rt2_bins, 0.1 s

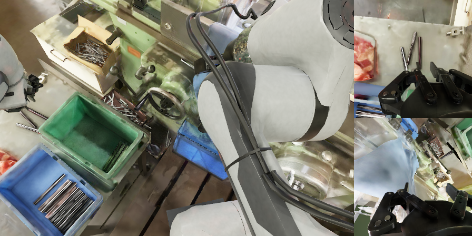R 350 -360 401, 48 2 -88, -1 100 2, 88. L 498 189 108, 13 16 -98, 78 -62 0, 30. Camera 45 -143 848, 39 -18 -90, -21 -97 11

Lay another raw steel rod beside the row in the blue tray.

0 128 128 128 128 128 128 0 129 129 120 128 128 128 167
